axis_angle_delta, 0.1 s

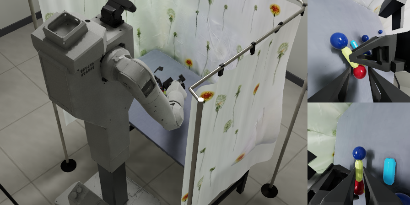R 594 77 47, 36 69 -63, 7 -69 -72, 18. L 558 89 46, 20 -81 -56, -50 -57 65, 44. Base. Head 0 57. Camera -998 -1181 1989, 53 45 -72, 65 -76 0

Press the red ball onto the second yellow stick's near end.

right position: 0.1 0.0 0.2; rotation: -0.72 -0.29 -0.64 0.6; gripper: 0.3
left position: 0.0 0.0 0.0; rotation: 0.50 0.83 -0.23 0.2; gripper: 4.6
base: 0.0 0.0 0.0
head: 0.0 -0.1
